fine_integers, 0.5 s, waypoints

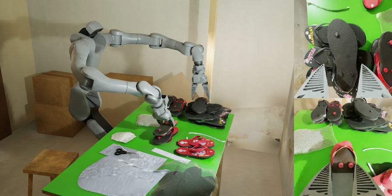R 520 -79 84, 7 62 -78, 100 -8 3, 67. L 656 272 151, 13 0 -99, -99 3 -13, 103. Camera 965 -1667 859, -32 88 -34, 94 34 0
51982,-7908,8389,-19141,-17949,-6990,6661,65633,27233,15134,-21187,21890,-1326,10345

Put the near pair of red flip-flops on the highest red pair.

51973,-7716,7398,-19123,-17940,-6983,2612,65684,27279,15180,-21181,21876,-1337,10408
